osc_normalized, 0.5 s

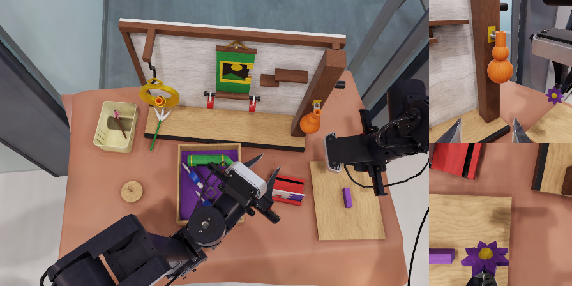R 359 -289 91, 8 27 -96, 100 2 8, 4. L 341 -109 138, 74 -68 0, -68 -74 0, 38. Camera 126 -3 813, 37 0 -93, -3 -100 -1

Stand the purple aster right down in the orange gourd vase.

[0.058, 0.119, 0.322, 0.505, -0.169, -0.225, 1.00, 0.000, 0.000, 0.000, 0.000, 0.000, 0.000, 0.08]
